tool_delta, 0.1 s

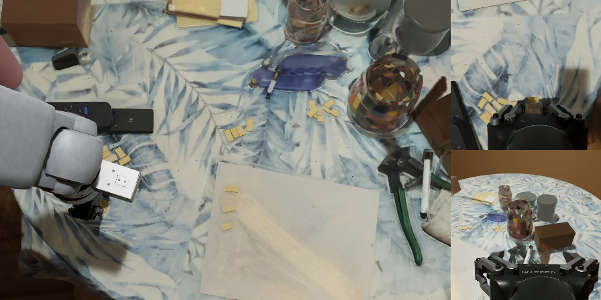R 363 855 165, -22 56 80, 96 -1 27, 102. L -200 1029 214, 0 100 0, -29 0 -96, 25. Camera 1041, 0 96 29, 100 0 0

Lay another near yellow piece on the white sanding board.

L501500501500500500483
